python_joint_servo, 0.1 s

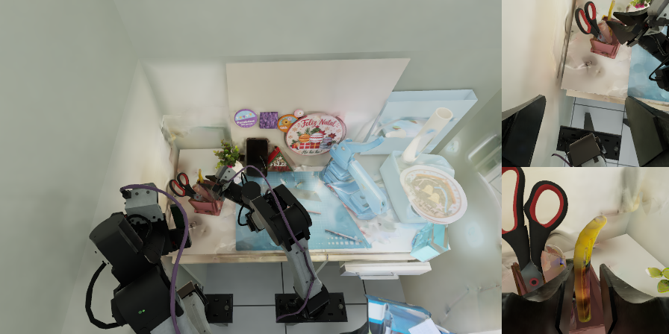R joints 30 124 46 85 -32 -1, 386 160 111, 46 88 11, 88 -47 8, 27. L joints 36 44 87 -80 22 16, 141 205 352, 82 13 -56, 15 -99 0, 87. Camera -84 -14 985, 51 2 -86, -1 -100 -2
right.servo_j([0.523, 2.167, 0.806, 1.489, -0.558, -0.009])
right.gripper.move(0.027)
left.servo_j([0.626, 0.768, 1.522, -1.405, 0.389, 0.286])
left.gripper.move(0.087)

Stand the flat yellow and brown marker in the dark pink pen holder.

right.gripper.move(0.000)
